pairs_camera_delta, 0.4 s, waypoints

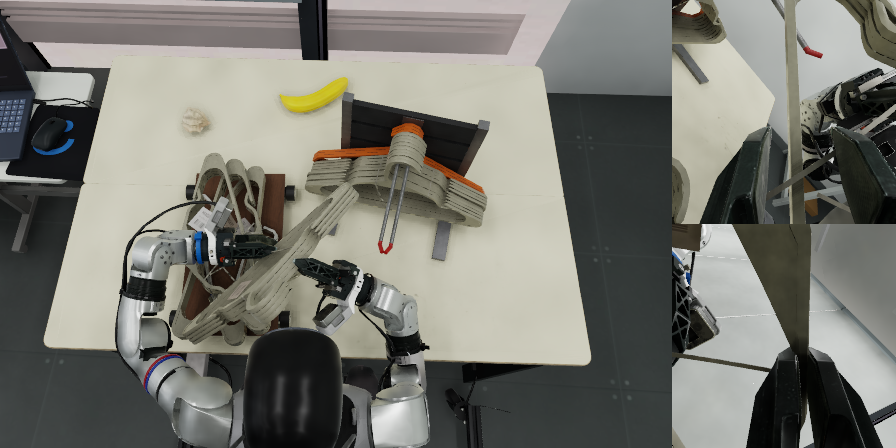R -60 62 796, -85 -39 -36, 42 -7 -91, 5. L -115 39 890, 100 -2 8, 8 26 -96, 35. Camera 1102, 0 -38 -93

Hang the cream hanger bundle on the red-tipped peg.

R: position x=+122 y=-6 z=-56 rotation rx=+0.9 ry=-4.6 rz=+14.2 grip=-5 | L: position x=-46 y=-38 z=+24 rotation rx=+5.0 ry=-22.0 rz=-11.4 grip=+1
